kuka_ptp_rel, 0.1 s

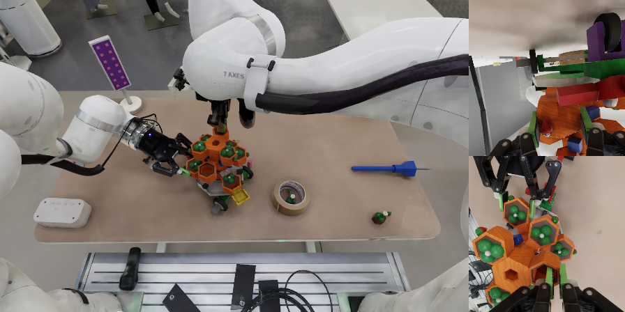R joints 39 12 8 -92 -1 104 -28, 429 43 216, -2 2 -100, 97 -24 -3, 10. L joints -31 11 27 -132 -67 86 -32, 371 132 107, -43 -86 -26, 89 -45 0, 53. Camera -10 -1 721, 56 2 -83, 0 -100 -2

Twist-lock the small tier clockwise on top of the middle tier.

R: PTP_REL {A1 -0.01, A2 -0.56, A3 -0.11, A4 -0.73, A5 0.04, A6 0.34, A7 2.00}
R: GRIP(0.1)
L: GRIP(12.8)
